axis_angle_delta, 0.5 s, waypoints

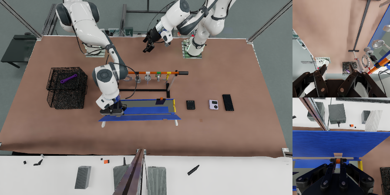R 718 -161 248, 31 0 -95, 3 -100 1, 17. L 257 6 358, 0 -58 -81, 100 0 0, 84. Camera 868 27 1050, -31 0 -95, -1 100 0

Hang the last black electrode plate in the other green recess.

right position: 0.0 0.0 -0.4; rotation: 0.70 0.19 -0.69 0.6; gripper: 3.6
left position: 0.0 0.1 0.1; rotation: -0.94 -0.33 0.06 0.4; gripper: 8.5
